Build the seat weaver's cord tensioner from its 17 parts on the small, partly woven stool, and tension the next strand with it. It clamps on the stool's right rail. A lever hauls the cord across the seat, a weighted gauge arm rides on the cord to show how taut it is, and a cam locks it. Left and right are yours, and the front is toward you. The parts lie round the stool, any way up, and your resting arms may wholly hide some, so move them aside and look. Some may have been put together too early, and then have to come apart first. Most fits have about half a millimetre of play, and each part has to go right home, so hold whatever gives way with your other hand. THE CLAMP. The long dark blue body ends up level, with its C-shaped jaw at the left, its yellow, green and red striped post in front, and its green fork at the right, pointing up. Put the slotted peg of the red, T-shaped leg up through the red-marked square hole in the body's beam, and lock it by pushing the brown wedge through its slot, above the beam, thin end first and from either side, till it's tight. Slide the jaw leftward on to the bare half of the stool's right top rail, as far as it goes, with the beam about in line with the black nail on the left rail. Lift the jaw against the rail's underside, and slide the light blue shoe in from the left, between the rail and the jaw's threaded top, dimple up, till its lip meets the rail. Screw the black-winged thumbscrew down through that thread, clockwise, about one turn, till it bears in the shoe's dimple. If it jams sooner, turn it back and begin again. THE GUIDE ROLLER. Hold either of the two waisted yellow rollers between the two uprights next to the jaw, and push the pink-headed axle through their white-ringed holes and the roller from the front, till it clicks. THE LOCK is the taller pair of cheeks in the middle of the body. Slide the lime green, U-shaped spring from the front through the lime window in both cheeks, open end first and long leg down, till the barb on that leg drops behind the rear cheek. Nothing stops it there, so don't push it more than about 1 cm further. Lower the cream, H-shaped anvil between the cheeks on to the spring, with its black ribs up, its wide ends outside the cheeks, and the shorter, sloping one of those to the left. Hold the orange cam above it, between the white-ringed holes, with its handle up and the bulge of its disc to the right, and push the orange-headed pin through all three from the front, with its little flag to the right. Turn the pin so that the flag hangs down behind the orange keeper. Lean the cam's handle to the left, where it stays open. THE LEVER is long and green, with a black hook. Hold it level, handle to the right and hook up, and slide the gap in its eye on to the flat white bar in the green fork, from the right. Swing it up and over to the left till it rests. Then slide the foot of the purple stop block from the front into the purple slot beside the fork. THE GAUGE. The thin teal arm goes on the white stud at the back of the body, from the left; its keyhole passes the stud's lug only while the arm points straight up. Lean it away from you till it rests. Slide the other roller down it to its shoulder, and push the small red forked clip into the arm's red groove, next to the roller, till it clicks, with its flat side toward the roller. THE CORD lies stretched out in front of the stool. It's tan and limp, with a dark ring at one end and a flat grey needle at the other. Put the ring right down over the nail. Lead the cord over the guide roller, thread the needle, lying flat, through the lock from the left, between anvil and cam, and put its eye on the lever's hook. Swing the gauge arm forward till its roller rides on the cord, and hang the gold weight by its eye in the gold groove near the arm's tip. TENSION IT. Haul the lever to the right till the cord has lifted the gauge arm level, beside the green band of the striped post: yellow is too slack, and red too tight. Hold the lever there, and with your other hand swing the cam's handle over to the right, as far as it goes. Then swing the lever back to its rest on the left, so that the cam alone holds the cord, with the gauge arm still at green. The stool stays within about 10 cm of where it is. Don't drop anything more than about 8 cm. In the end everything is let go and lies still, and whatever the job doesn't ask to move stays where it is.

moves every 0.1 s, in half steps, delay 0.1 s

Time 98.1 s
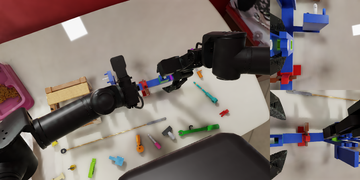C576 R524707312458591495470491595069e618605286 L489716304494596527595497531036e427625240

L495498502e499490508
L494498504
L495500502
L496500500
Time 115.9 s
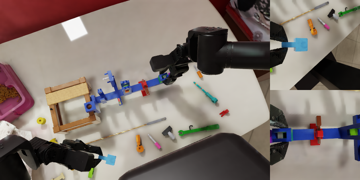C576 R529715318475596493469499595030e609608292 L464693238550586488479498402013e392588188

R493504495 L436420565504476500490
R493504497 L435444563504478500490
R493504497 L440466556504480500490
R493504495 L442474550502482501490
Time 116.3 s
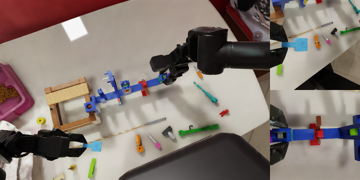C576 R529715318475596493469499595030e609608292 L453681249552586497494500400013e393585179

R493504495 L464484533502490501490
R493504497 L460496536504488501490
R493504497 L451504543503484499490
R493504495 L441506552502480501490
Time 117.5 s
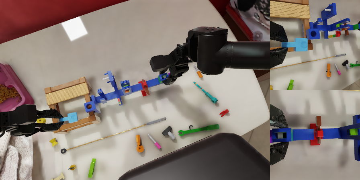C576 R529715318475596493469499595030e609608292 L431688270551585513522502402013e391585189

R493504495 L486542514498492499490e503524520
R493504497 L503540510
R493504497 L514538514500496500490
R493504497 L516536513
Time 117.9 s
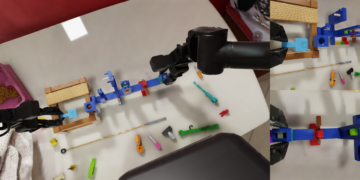C576 R529715318475596493469499595030e609608292 L429698275550585516527502404013e391589196

R493504495 L511530504
R493504495 L509524504498498499490
R493504497 L509520505
R493504497 L507518505
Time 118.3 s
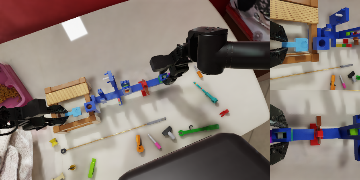C576 R529715318475596493469499595030e609608292 L431703276550585516528502404013e392591200

R493504495 L506516502
R493504495 L506514502
R493504497 L510510502
R493504497 L514504503
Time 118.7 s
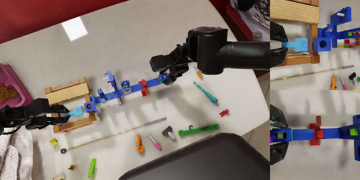C576 R529715318475596493469499595030e609608292 L432705277550585516528501404013e392592202

R493504495 L510502502
R493504495 L506502500
R493504497
R493504497
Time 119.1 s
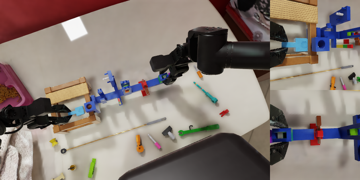C576 R529715318475596493469499595030e609608292 L433705277550585516528501404013e392592202

R493504495
R493504495
R493504497
R493504497
R493504495
R493504495
R493504497
R493504497
R493504495
R493504495 L506500502501496503490
R493504497 L513502505500492506490
R493504497 L512498502
R493504495 L511496504
R493504495 L510496508
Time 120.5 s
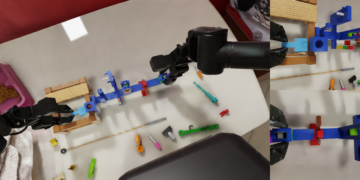C576 R529715318475596493469499595030e609608292 L435706277547587517532501405013e392592203

R493504497 L510496506
R493504497 L510496508
R493504495 L512498509
R493504495 L512496507
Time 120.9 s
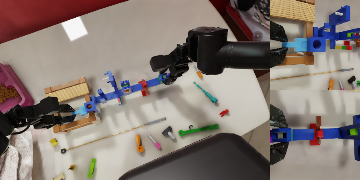C576 R529715318475596493469499595030e609608292 L437706278547587517532501405013e392592203

R493504497 L510494506
R493504497 L510494506
R493504495 L509494505
R493504495 L502496505
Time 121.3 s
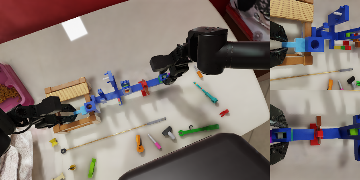C576 R529715318475596493469499595030e609608292 L438706278547587517532501405013e392592204

R493504497 L503496503
R493504497 L501496503
R493504495 L501496503
R493504495 L500498504
R493504497 L501498503
R493504497
R493504495
R493504495
R493504497
R493504497 L507498505
R493504495 L512498507
R493504495 L509500504
R493504497 L509500504
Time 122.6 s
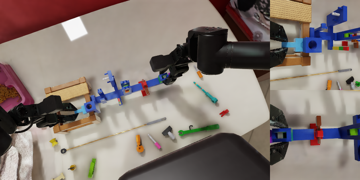C576 R529715318475597493469499595030e609608292 L439705279547586517532502405013e392592204

R493504497 L514500503
R493504495 L514500503
R493504495 L516500504499502502490
R493504497 L519500505
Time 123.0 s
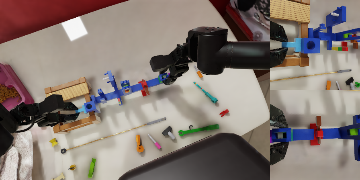C576 R529715318475597493469499595030e609608292 L440705280546587518532502405013e393592205

R493504497 L518500503
R493504495 L513500501
R493504495 L511500500
R493504497 L511500500
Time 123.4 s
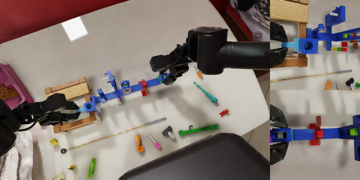C576 R529715318475596493469499595030e609608292 L441705280546587517532502405013e393592206

R493504497 L511500498
R493504495 L511500498
R493504495 L511500500
R493504497 L511500500
R493504497 L511500498
R493504497 L511500498
R493504495 L511500500
R493504495 L511500500
R493504497 L511500498
R494504498 L511500498
R493500497 L511500498
R493496497 L511500500
R493492497 L511500500
R493488497 L511500498
R492490499501498503515 L510500497498500499515
R489492500500498504515 L507500498498500499515
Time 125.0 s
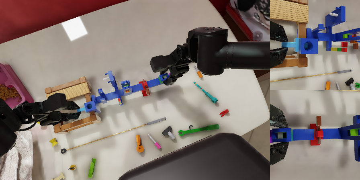C576 R530715318476597493469499595030e609608292 L442705280546587517532502405014e393592206

R487492499500498504513 L505502498500502500512
R490494503501500503506 L491508495499500502506
R490494503 L492506493
R491494501 L494506493
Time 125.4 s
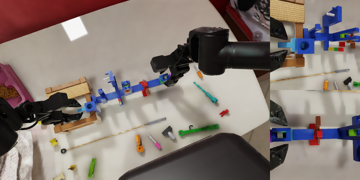C576 R529714318475596493469499595043e609607291 L443705281547587517531503405026e393592207

R492496499 L496504494
R494498500 L499502497
R501480503 L486486497
R507460503 L474470494
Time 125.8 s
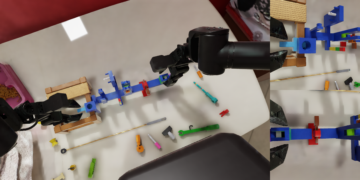C576 R528713317474596493469499595043e610607291 L442705280546587517531502405026e393592206

R513438509 L468446499
R515428510 L472428500
R509454510 L483450506
R503484508 L495478509
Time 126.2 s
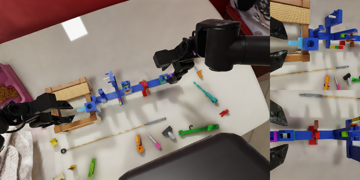C576 R530703318474596493468499595043e613602291 L437696278546587516531501405026e391588199

L500496504
L500496504
L499496504
L500496504
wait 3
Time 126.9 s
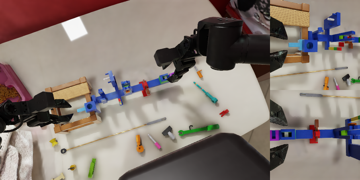C576 R531702318474596493469498595043e614601291 L437694279546587517531502405026e391588199

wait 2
L527510508496500511527
L550518515492500521527
L551506513496504511521
L537510510496502509509
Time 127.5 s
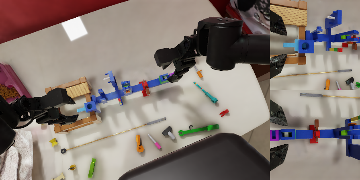C576 R531702318474596493469498595043e614601291 L442696280539591514532501405048e392588205

L528518511493500512500
L539514509495504509500
L524518505
L515522499
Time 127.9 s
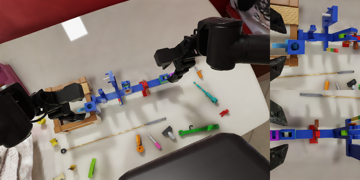C576 R531702318474596493469498595043e614601291 L449699283532594512531501405053e394589214

L509522499
L507514498
L507514498
L506516500
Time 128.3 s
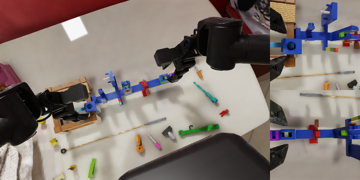C576 R531702318474596493469498595043e614601291 L450702283532594511531501405053e395590217

L505516498
L505516498
L504516500
L503510497
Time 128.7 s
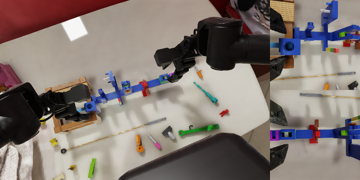C576 R531702318474596493469498595043e614601291 L451704284532594511531501405053e395591218

L501506496
L501504496499500502477
L501504496497500501477
L503502497498500499482
